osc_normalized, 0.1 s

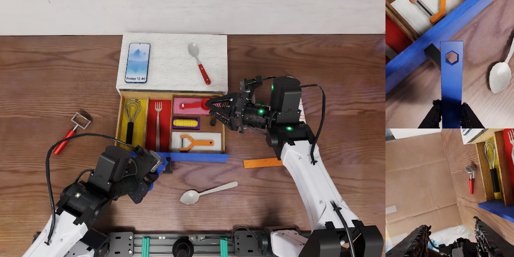R 346 -80 242, 32 90 -30, -20 -24 -95, 37. L 190 88 118, 29 -52 -81, -72 -67 17, 15. Camera 75 -21 866, 32 -1 -95, -1 -100 1

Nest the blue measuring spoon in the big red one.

[0.006, 0.001, 0.003, 0.004, -0.006, -0.003, 0.19, 0.060, -0.051, 0.028, -0.183, 0.076, 0.166, 1.00]
